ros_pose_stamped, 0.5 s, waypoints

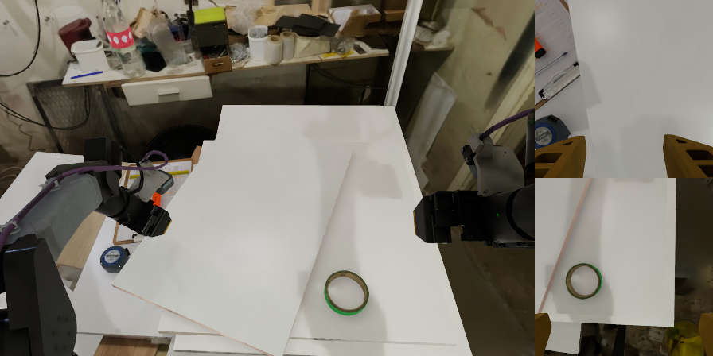R 272 -273 304, 47 2 -88, -1 -100 -2, 93. L 417 256 95, 34 -21 -92, -49 -87 2, 46. Camera 6 -2 712, 65 1 -76, 1 -100 -1
right_pose: {position: {x: 0.2725, y: -0.2729, z: 0.3042}, orientation: {x: -0.970, y: 0.007, z: -0.244, w: 0.010}}
right_gripper: {position: 0.0930}
left_pose: {position: {x: 0.4172, y: 0.2556, z: 0.0948}, orientation: {x: 0.947, y: -0.246, z: 0.195, w: 0.062}}
left_gripper: {position: 0.0457}

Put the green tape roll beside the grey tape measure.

left_pose: {position: {x: 0.3588, y: 0.0583, z: 0.1056}, orientation: {x: 0.875, y: -0.437, z: 0.184, w: 0.096}}
left_gripper: {position: 0.0453}
